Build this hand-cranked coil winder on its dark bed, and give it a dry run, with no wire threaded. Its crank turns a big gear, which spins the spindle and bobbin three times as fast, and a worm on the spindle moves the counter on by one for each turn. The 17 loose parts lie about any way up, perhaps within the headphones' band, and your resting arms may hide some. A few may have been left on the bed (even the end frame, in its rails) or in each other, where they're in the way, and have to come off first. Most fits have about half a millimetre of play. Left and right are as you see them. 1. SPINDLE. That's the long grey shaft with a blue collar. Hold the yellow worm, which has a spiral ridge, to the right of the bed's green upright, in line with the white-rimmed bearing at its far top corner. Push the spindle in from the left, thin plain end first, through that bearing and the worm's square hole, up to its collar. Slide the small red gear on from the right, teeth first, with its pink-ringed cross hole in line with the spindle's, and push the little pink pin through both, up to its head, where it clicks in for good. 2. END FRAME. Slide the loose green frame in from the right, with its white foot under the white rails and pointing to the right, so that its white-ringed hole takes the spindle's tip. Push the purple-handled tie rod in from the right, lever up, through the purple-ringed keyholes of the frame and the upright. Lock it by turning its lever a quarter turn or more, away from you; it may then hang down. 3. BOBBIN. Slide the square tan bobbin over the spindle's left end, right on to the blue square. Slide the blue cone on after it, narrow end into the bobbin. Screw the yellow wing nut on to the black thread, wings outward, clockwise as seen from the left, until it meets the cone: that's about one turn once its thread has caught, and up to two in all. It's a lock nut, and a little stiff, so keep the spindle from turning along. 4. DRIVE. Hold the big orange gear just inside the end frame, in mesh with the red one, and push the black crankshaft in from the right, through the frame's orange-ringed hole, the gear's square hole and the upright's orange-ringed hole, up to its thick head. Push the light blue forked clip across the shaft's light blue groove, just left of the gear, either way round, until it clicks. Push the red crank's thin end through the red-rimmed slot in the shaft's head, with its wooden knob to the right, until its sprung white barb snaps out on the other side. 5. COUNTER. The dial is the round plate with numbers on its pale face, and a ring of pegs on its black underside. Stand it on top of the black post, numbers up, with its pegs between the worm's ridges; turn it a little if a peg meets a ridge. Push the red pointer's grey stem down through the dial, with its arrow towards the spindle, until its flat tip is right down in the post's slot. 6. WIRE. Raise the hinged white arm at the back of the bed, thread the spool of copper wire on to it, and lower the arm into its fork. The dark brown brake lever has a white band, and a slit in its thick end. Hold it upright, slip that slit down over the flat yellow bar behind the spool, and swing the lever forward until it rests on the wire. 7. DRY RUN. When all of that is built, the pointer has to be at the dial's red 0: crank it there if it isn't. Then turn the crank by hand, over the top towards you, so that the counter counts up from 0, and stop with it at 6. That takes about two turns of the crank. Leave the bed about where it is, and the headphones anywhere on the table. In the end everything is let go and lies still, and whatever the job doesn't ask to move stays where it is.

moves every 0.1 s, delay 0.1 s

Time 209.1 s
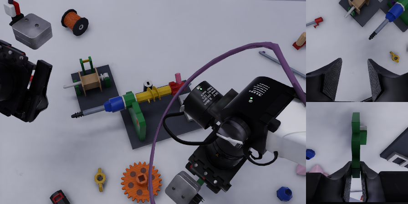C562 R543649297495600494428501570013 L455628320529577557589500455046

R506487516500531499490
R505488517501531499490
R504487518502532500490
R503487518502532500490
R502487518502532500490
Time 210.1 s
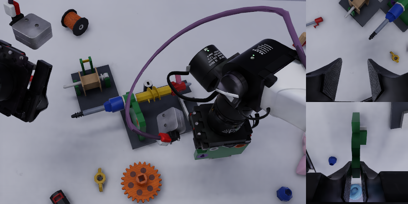C562 R547646306495600497490503599013 L455628320529577557589500455046

R501489519503532501490
R501490520503533501490
R501490521503533501490
R501490521503533501490
R500490521503532501490
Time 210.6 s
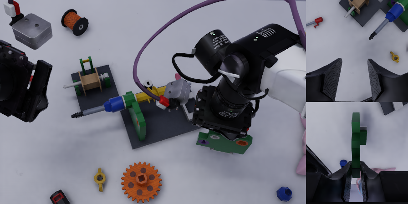C562 R548646310496600499526502596013 L455628320529577557589500455046

R500491522503532501490
R500491522503531501490
R500492522503530501490
R500492522504529502490
R500492522504527502490
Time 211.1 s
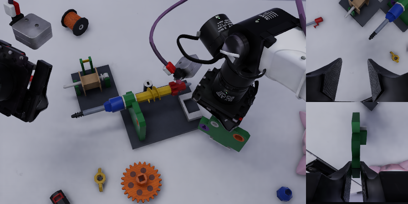C562 R548646316496600500558502582013 L455628320529577557589500455046

R499492523504526502490
R499492525504525501490
R498493527504525501490
R498494528504525501490
R498496531504525502490
